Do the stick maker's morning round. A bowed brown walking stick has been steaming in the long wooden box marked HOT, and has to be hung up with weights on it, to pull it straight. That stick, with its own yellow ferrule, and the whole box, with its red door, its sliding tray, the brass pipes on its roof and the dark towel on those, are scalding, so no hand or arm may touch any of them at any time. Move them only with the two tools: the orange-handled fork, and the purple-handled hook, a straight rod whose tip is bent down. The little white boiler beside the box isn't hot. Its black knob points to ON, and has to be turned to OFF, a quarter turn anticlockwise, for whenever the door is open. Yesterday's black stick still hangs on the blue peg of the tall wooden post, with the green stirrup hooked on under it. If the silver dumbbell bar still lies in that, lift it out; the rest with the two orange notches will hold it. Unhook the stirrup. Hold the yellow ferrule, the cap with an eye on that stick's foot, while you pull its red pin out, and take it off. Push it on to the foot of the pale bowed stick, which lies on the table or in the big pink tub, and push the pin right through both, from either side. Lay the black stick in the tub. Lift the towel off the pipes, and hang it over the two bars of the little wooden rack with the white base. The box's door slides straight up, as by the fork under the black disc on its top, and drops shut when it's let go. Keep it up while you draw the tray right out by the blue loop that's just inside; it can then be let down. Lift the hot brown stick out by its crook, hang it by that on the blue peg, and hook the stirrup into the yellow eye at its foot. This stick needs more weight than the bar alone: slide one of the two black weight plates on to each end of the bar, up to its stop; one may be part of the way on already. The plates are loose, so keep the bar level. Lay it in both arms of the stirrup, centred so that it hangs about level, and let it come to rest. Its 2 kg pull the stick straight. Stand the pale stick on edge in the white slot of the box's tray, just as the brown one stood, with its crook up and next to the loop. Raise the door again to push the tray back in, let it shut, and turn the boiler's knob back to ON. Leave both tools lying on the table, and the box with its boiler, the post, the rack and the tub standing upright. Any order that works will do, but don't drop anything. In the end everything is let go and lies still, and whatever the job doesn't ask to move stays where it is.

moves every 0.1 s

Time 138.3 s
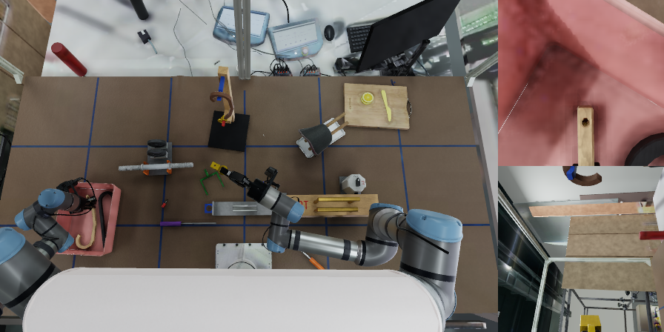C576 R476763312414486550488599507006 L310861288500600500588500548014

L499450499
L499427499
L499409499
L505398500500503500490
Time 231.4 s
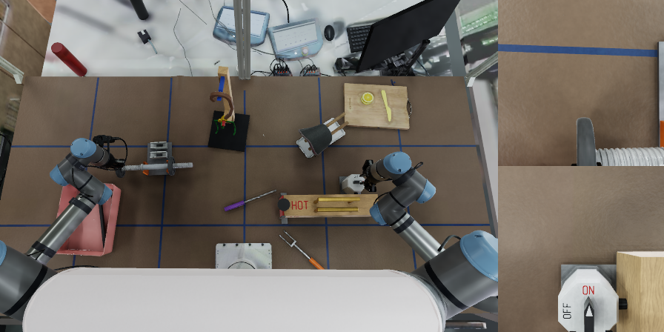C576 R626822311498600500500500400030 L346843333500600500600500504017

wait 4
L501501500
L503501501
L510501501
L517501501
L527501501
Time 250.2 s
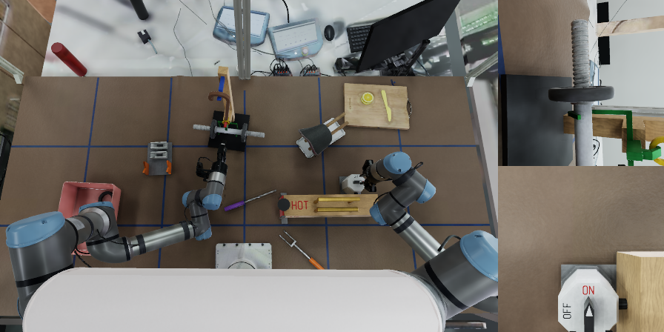C576 R626822311498600500500500400030 L471839359513532594504405531060

L493483449
L495489466
L497494479
L498498488
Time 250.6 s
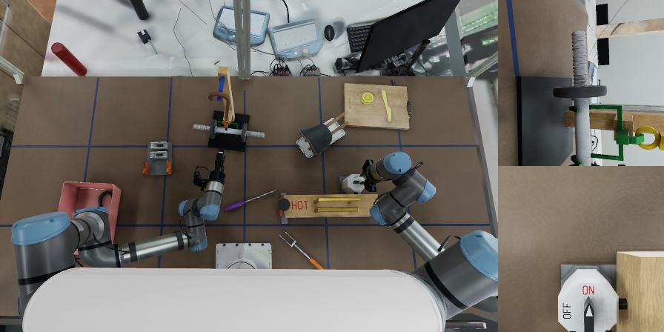C576 R626822311498600500500500400030 L470835349513532594504405531060

L499500494
L500500497
hold
hold
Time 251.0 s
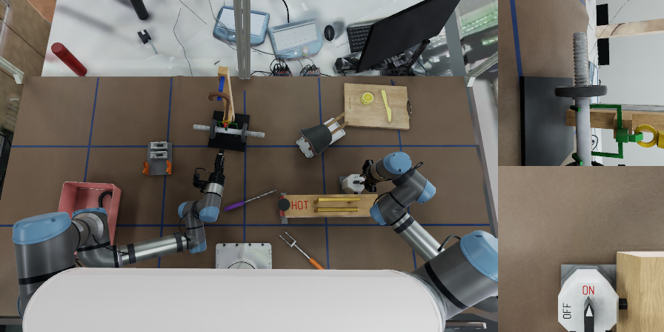C576 R626822311498600500500500400030 L470835348513532594504405531060

L501501502
L500501502
L500501502
L501500502
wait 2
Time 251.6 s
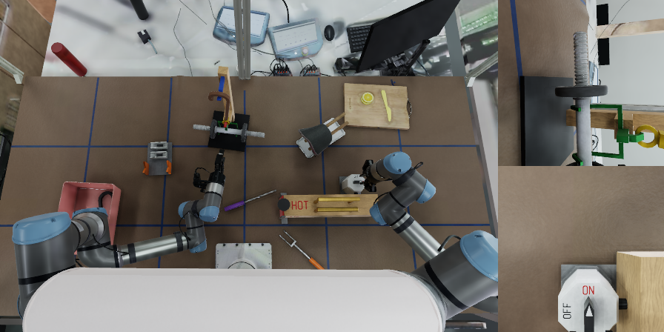C576 R626822311498600500500500400030 L470835348513532594504405531060

hold
hold
hold
hold
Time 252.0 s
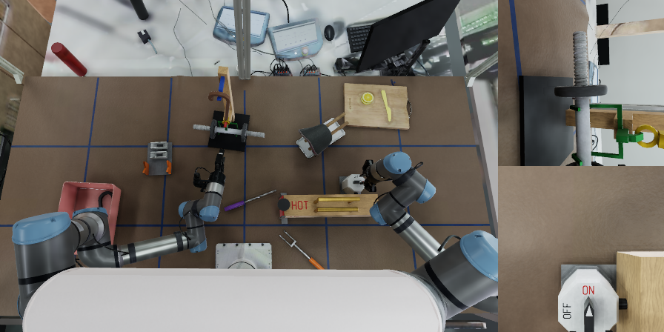C576 R626822311498600500500500400030 L470835348513532594504405531060

hold
hold
hold
hold
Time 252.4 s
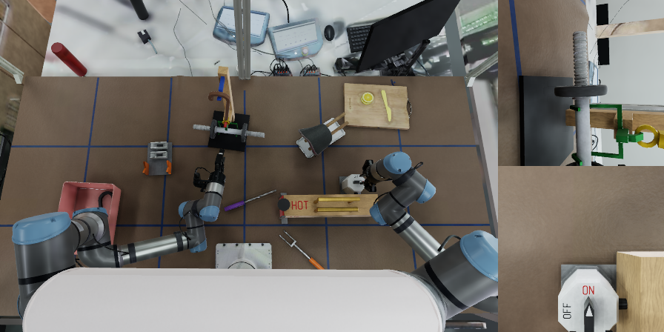C576 R626822311498600500500500400030 L470835348513532594504405531060

hold
hold
hold
hold
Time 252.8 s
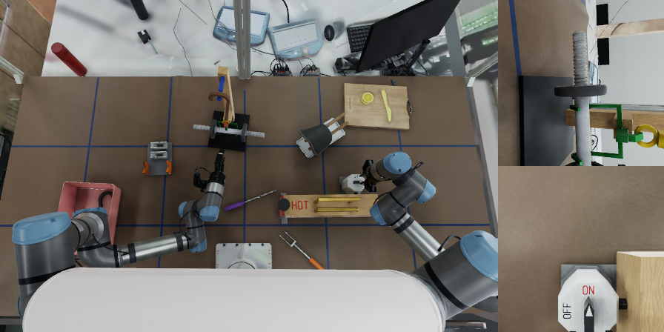C576 R626822311498600500500500400030 L470835348513532594504405531060

done
